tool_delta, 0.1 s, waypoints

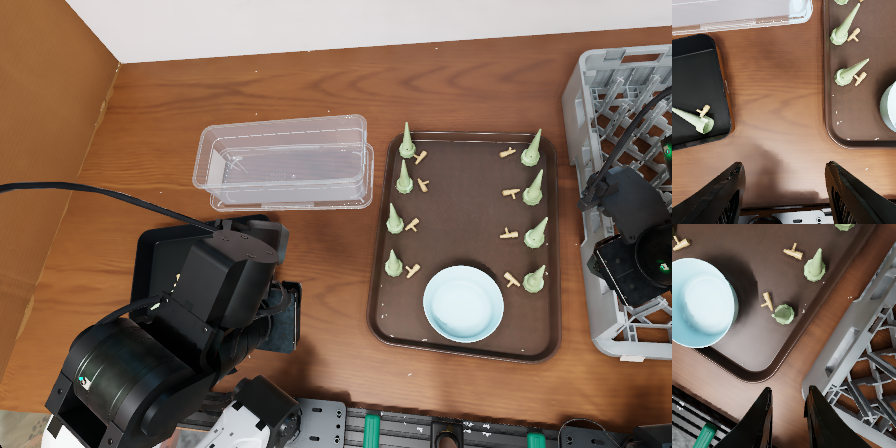R 215 554 158, -21 95 22, 91 10 41, 18. L -170 504 128, 8 87 49, 99 0 -16, 43. Camera 754, -18 91 39, 98 19 0

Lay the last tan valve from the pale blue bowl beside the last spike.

R438520466486535504501 L500500500500499499501
